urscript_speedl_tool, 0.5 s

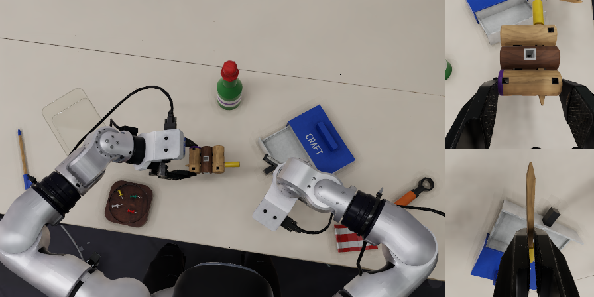R 116 873 158, -1 100 10, -84 -6 53, 4. L -59 835 198, 78 62 1, 0 1 -100, 50. Camera 970, 0 97 25, 100 0 0

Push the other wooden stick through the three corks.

speedl(in_tool([0.059, -0.025, 0.018, 0.15, 0.05, 0.68]), a=5) # right
rq_move(255) # right
speedl(in_tool([0.000, 0.000, 0.000, 0.00, 0.00, 0.00]), a=5) # left
rq_move(228) # left
